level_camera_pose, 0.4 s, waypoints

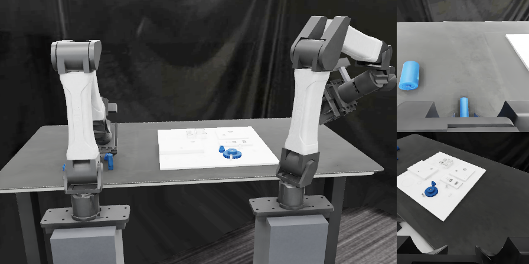R 387 339 1126, -53 58 62, 76 -1 65, 48. L -304 481 1202, -8 52 85, 100 1 9, 33. Camera 496, 0 32 95, 100 0 0
R597585532447558562576499565048 L424620550492552585600501509033

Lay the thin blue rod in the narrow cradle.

R597585532447558562576500566048 L424621553492552585600501509033
